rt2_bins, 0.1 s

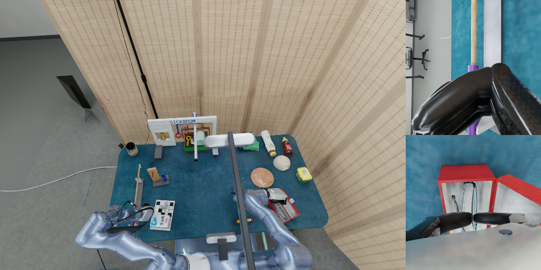R 320 -378 48, -17 -20 -97, 33 -93 13, 0, tips -3 101 105, -21 102 137, -25 79 89, -39 79 74, -58 82 68. L 315 468 80, 31 74 -60, 4 -64 -76, 56, tips 6 86 131, 23 133 146, 24 77 86, 39 75 74, 56 75 66. Camera -57 62 1249, 62 -1 -79, -5 -100 -3

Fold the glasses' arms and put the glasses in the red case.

0 128 128 128 128 128 128 218 127 127 130 128 130 129 128 128 128 128 128 128 128 128 128 128 128 128 128 128 128 120 128 128 128 128 128 128 128 128 128 128 128 128 128 128 128
